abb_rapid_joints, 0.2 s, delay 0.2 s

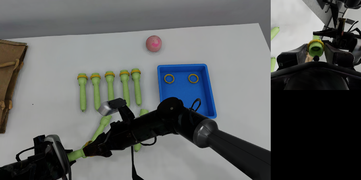R joints 33 116 -69 85 54 -51, 240 116 212, -18 87 -45, -40 36 85, 39. L joints -7 73 -31 -39 39 97, 223 188 175, 29 -45 -84, 94 29 16, 22. Camera 166 18 747, 38 -4 -92, -8 -100 0
T_ROB_R: MoveAbsJ [32.6,116.1,-69.3,85.2,54.1,-50.7], vmax, fine, tool0;
T_ROB_R: g_MoveTo 39.0;
T_ROB_L: MoveAbsJ [-7.1,73.1,-30.9,-38.9,39.4,97.1], vmax, fine, tool0;
T_ROB_L: g_MoveTo 21.9;

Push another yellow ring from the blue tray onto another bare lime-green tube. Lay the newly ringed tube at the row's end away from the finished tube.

T_ROB_R: MoveAbsJ [32.3,116.0,-69.1,85.3,54.1,-50.9], vmax, fine, tool0;
T_ROB_R: g_MoveTo 60.1;
T_ROB_L: MoveAbsJ [-7.5,72.9,-30.9,-39.0,39.7,96.9], vmax, fine, tool0;
T_ROB_L: g_MoveTo 0.0;
